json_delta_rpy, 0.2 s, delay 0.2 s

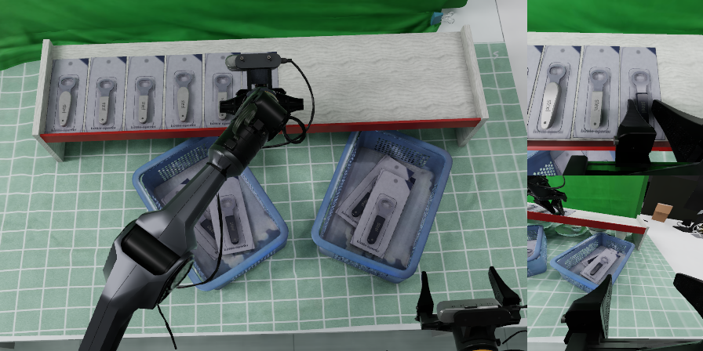R 174 -309 140, 92 -4 -39, 3 -99 16, 100. L 513 8 126, 54 1 -84, 2 -100 1, 33. Camera 28 11 1024, 35 -1 -94, -2 -100 0

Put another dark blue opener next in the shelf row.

{"right": {"position": {"x": 2.0, "y": 5.2, "z": 0.3}, "rotation": {"roll": 1.0, "pitch": 2.6, "yaw": 0.9}, "grip": 0.60}, "left": {"position": {"x": 0.0, "y": 1.4, "z": 17.1}, "rotation": {"roll": -1.0, "pitch": -2.0, "yaw": 0.1}, "grip": 0.34}}
